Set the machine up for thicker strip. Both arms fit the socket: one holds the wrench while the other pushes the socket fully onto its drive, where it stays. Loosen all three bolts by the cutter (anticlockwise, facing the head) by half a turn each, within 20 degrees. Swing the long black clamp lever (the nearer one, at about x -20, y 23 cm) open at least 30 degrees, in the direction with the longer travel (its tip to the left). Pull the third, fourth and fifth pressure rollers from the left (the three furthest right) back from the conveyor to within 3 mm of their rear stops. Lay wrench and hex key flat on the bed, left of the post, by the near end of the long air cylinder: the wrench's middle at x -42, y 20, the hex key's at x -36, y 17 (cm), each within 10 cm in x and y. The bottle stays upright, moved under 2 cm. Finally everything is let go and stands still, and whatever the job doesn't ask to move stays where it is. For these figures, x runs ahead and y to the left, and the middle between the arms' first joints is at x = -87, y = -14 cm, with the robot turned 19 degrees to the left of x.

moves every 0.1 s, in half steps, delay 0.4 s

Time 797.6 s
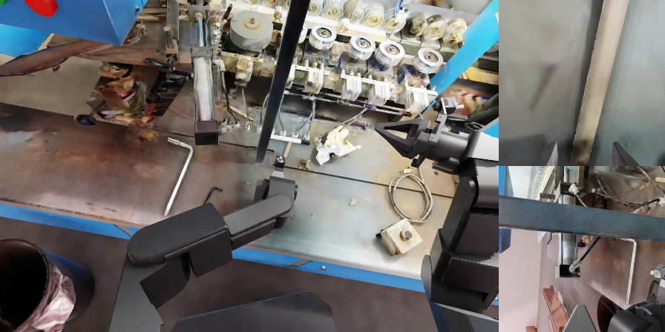C563 R575603326419528551534594502000e634642254 L534686315503598522598501483033e471622268

L513514489
L517510489
L513508491
L511510491
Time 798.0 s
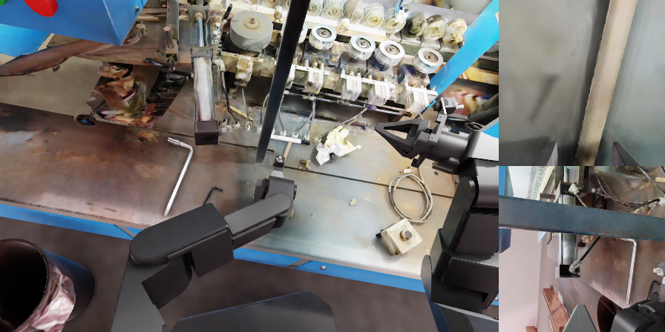C563 R575603326419528551534594502000e634642254 L534688316503597523599501483033e472623268

L509510491
L509512491
L513510491
L513512489
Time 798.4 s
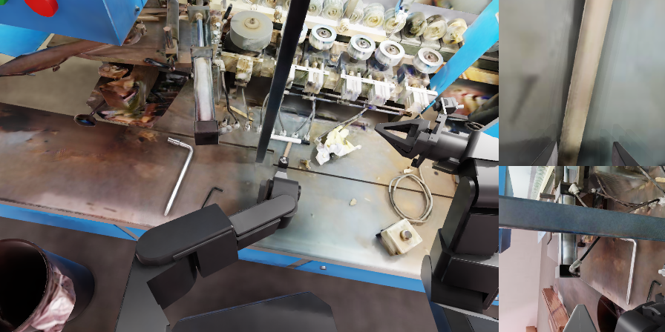C563 R575603326419528551534594502000e634642254 L537688316503597523598501483033e474624268

L509510491
L505510490
L499512492
L497512494
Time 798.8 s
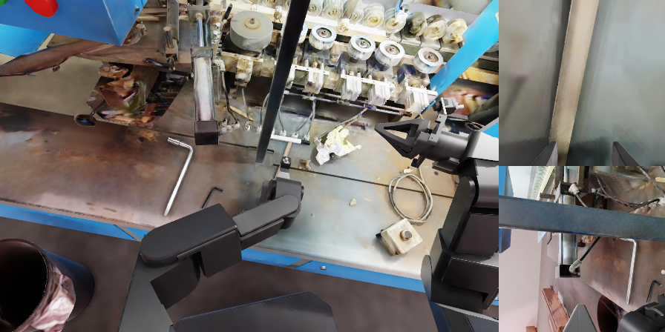C563 R575603326419528551534594502000e634642254 L539688315503597523599501483033e476624268

L497510494
L499510492
L499508494
L498504496
L498504498
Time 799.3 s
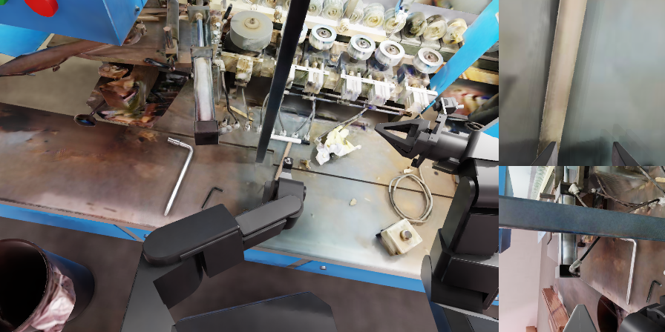C563 R575603326419528551534594502000e634642254 L540688315503597522599500483033e477624268

L498504498
hold
L498502498
hold
L496490498
L492480497
L490456495
L484434499
L474418496
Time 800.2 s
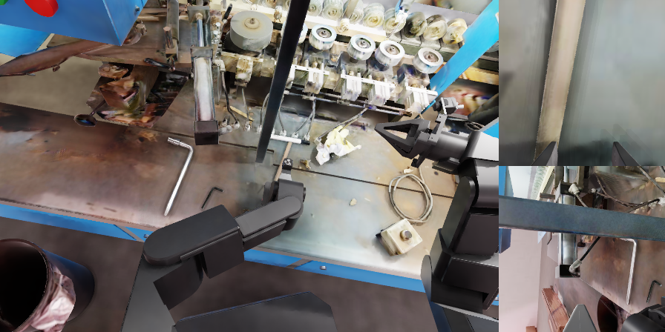C563 R575603326419528551534594502000e634642254 L540689314503598522599500483033e477624268

L467412489506502499500
L454416474
L445416467504504500500
L443414465506504501500
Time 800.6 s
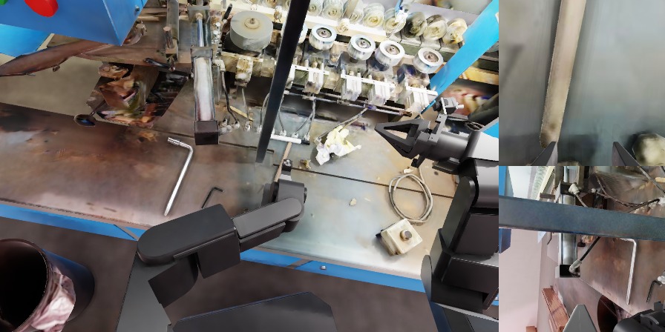C563 R575603326419528551534594502000e634642254 L538683311503598519599500485033e473622268

L445412465508504499500e431418504
L447414461506506499500e434410502
L441408461506506503500
L464440479506504501500
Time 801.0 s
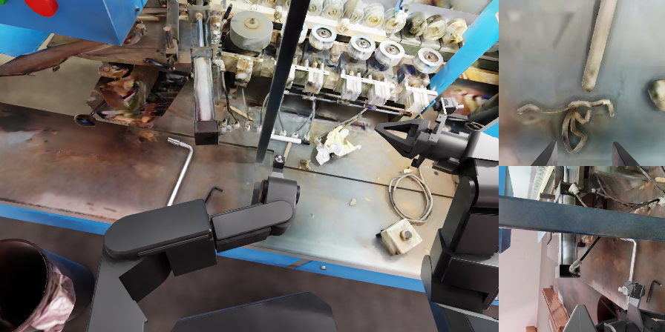C563 R575603326419528551534594502000e634642254 L529670305503598518599500486033e462613270

L487476487
L500494496
L500496496
L500496498
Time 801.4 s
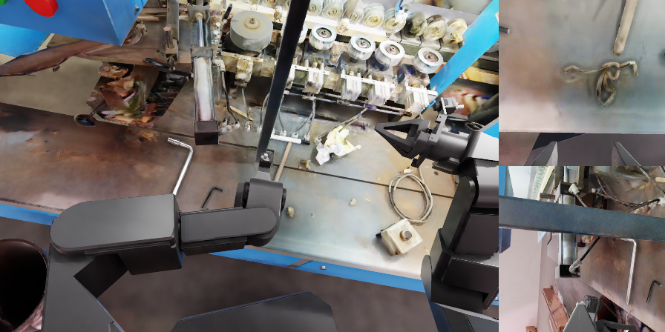C563 R575603326419528551534594502000e634642254 L519655299503598521599500485033e452600270

L500496498
L500496498
L500496500
hold
hold
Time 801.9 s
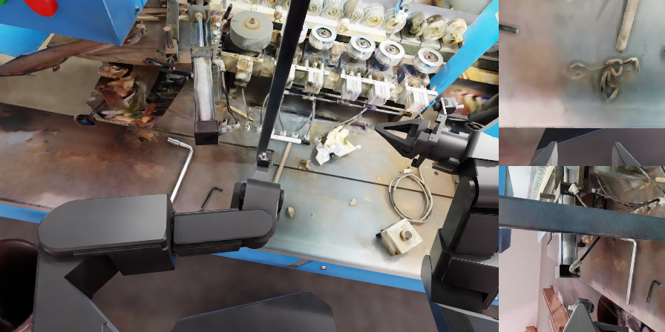C563 R575603326419528551534594502000e634642254 L518653298503597522599500484033e450598269

hold
R500500500500500500540
R500500500500500500540
R500500500500500500536
R500500500500500500515
hold
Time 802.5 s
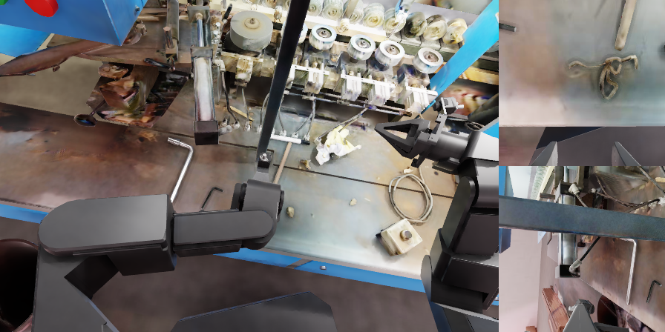C563 R575603326419528551534594502004e634642254 L518653298503598522599500484033e450598269

hold
hold
hold
hold
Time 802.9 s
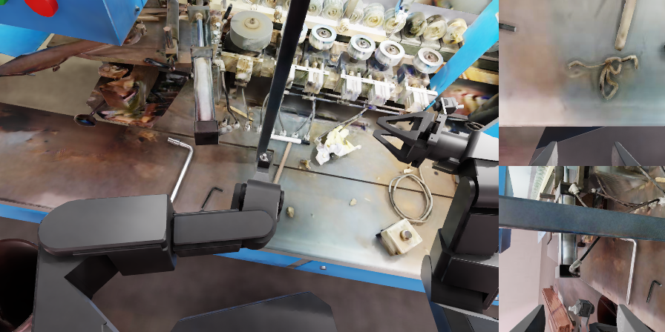C563 R575603326419528551534594502043e634642254 L518653297503598522599500484033e450598269

hold
hold
hold
hold
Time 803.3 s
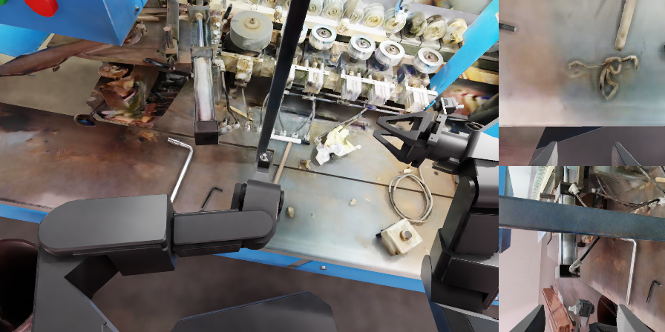C563 R575603326419528551534594502043e634642254 L518653297503598522599500484033e450598269

hold
hold
hold
hold
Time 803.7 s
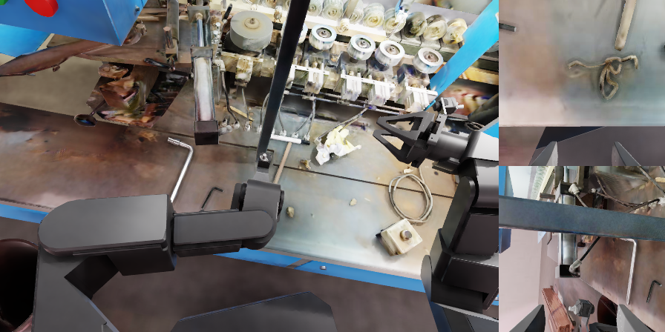C563 R575603326419528551534594502043e634642254 L518653297503598522599500484033e450598269

hold
hold
hold
hold
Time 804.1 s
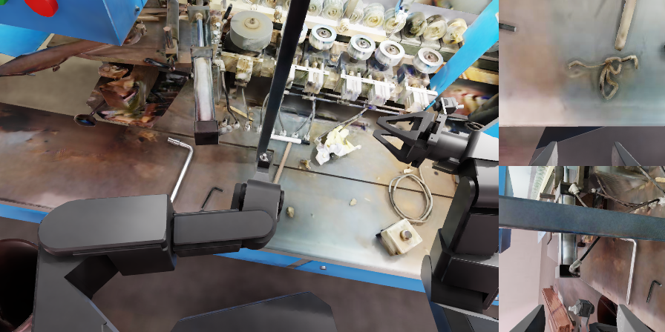C563 R575603326419528551534594502043e634642254 L518653297503598522599500484033e450598269

done
